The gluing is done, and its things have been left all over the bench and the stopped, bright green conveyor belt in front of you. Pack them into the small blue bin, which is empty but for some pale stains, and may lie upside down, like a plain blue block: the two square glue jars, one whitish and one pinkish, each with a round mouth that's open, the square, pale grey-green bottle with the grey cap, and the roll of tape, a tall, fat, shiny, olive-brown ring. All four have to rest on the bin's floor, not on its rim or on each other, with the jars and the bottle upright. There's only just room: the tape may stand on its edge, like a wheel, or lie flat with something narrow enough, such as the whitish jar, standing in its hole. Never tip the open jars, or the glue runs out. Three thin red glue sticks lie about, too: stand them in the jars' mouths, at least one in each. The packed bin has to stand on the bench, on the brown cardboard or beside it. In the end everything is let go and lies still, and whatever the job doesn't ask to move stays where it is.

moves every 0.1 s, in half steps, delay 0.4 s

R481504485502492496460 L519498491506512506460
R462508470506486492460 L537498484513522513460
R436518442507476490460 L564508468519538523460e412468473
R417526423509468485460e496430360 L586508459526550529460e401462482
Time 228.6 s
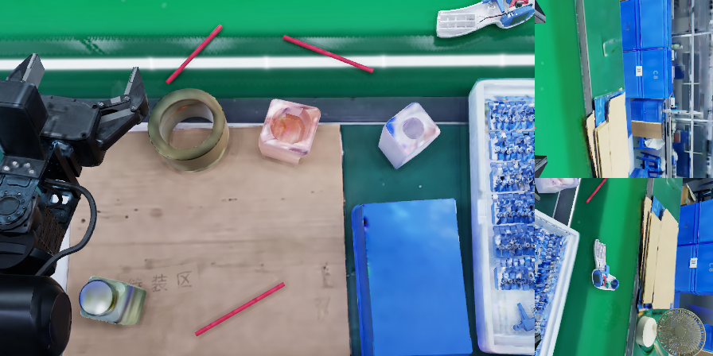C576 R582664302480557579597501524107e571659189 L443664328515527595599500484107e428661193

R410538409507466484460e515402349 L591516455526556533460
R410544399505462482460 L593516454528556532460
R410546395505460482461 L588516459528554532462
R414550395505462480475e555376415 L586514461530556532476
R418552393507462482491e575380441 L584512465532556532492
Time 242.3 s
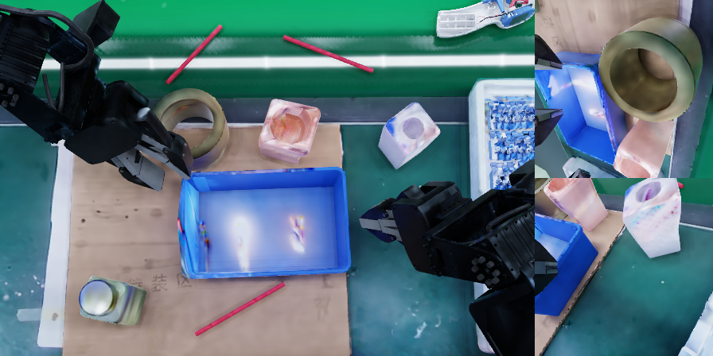C576 R519689284449583524534545417000e605646208 L464681298549581468587453514039e396591271

L524512533528520530500e545498521
L519524521519516523500e537516518
L514540507509508512500
L510544503504504504500
L502528500
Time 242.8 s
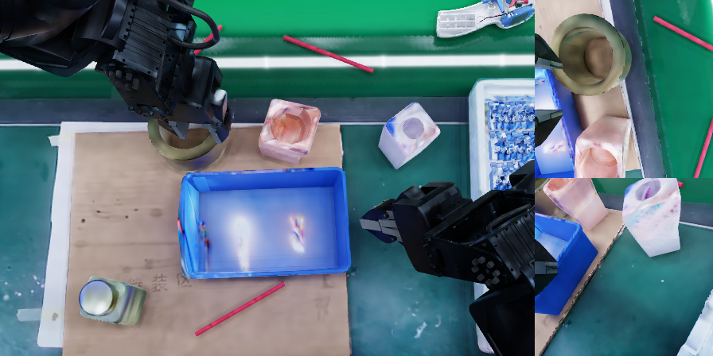C576 R519689284449583524534544417000e605645208 L471681311508599493597490480039e410581279

L498512496
L498502500
hold
L498520502
L496538504
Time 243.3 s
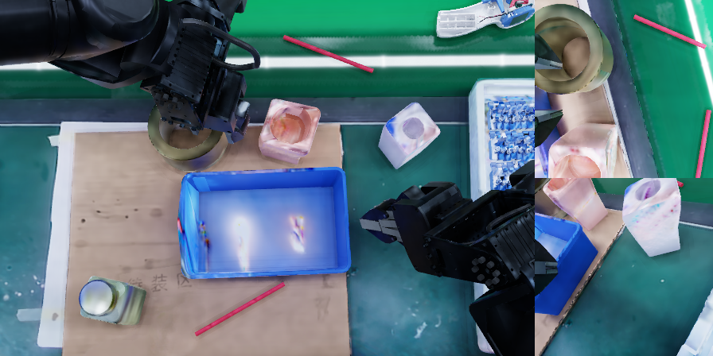C576 R519689284449583524534544417000e605645208 L474688313500600500597500474039e416585282

L496546500
L496546498
L498528496
L498510496
hold
hold
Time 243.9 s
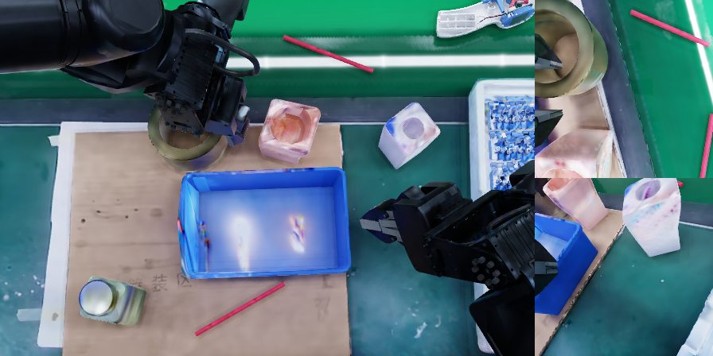C576 R519689284449583524534544417000e605645208 L473694314501600500596500474039e417588282

L500500500500502502461
L500500500500502502461
L500500500500500502474
L500500500500500500482
L500500500500500500482
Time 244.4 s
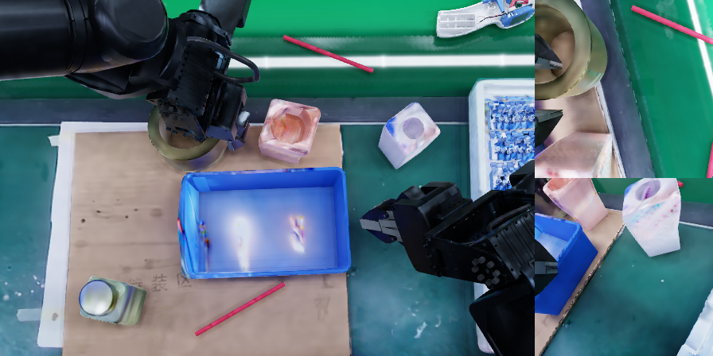C576 R519689284449583524534544417000e605645208 L473697313500600500596500474033e418590283

L500500500500500500482
L500474500
L500450500
L504416500
L510396493
L522406471e463466482
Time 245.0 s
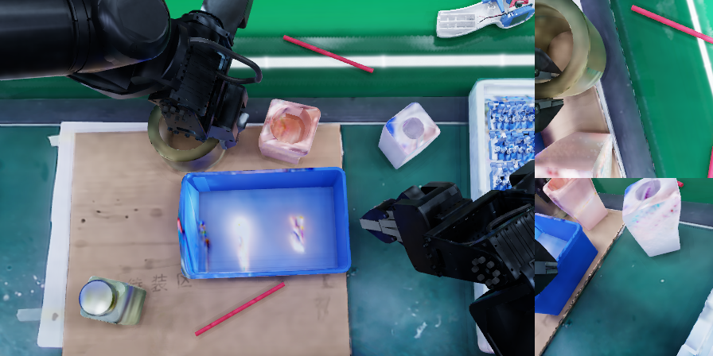C576 R519689284449583524534544417000e605645208 L473696313499600499596500473019e418589283

L531424446e463482482
L549458411
L556478393
L550500391
L542512405e498544504
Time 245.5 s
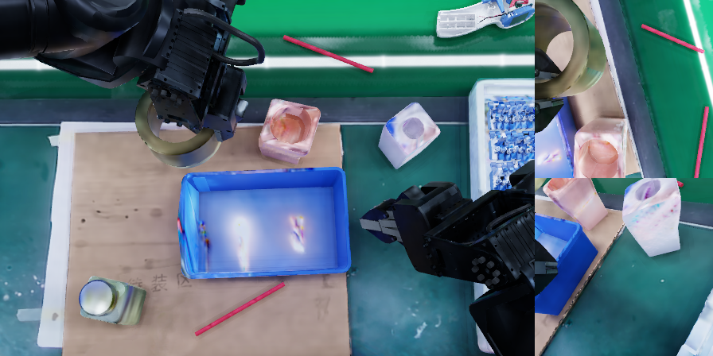C576 R519689284449583524534544417000e605645208 L475677308498600500597502474019e412581280

L528524436e498556504
L521532457
L509518483
L504506492
hold
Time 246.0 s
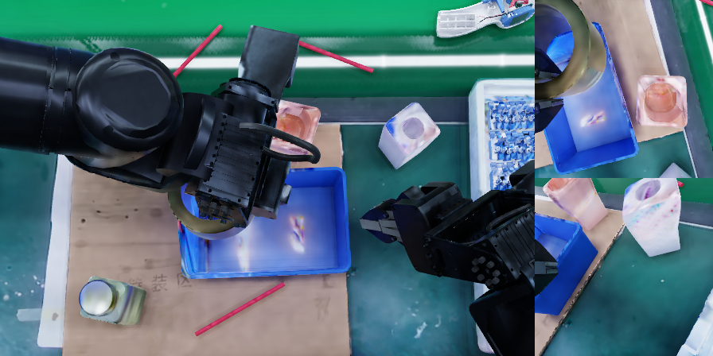C576 R519689284449583524534544417000e605645208 L486675285499600501596501474019e410583279

hold
L502514500
L502528500
L500538498
L500540498e498538498
L500546498e498544496
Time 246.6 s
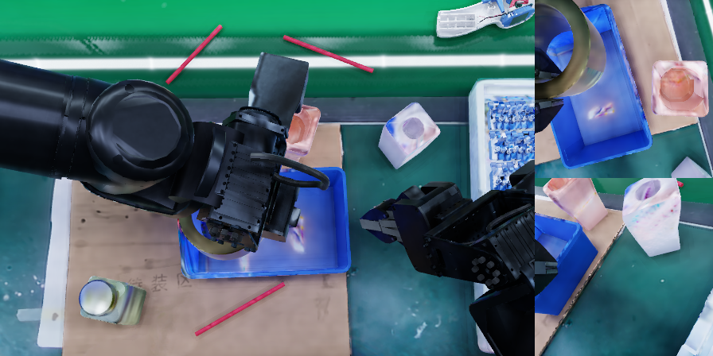C576 R519689284449583524534544417000e605645208 L488678282500600500596500473019e410588280

L502550496
L502542496
L500534496
L500528498
L500526498
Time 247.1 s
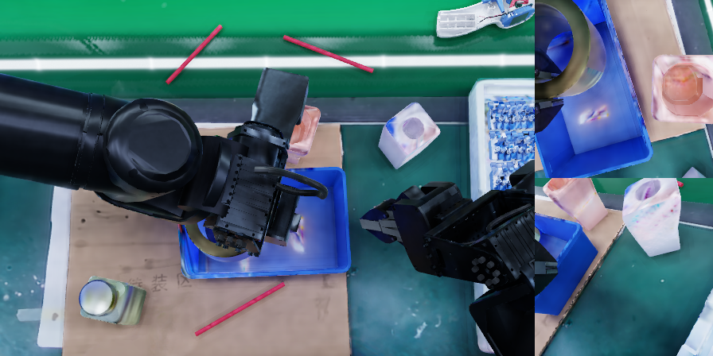C576 R519689284449583524534544417000e605645208 L488688282500600500596501473019e412595280

L500514500500500498514
L500504500500500498510
L498500500500500500508
hold
hold
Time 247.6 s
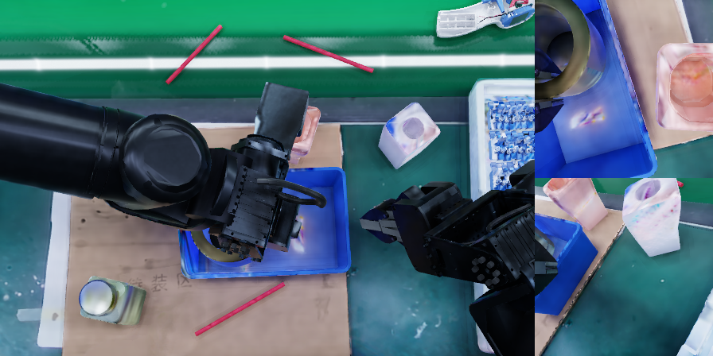C576 R519689284449583524534544417000e605645208 L488696282500600500596500473019e413599280

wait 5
R504498508506488494540 L500478500
R507494516509476489540 L500456500
R516488533517458481540 L489444511508504496500
R521486543521446475540 L475442516514508491500
R525482553524442473540 L441450524525516484500
R523478555524440473527 L416456531537524478500e373480413
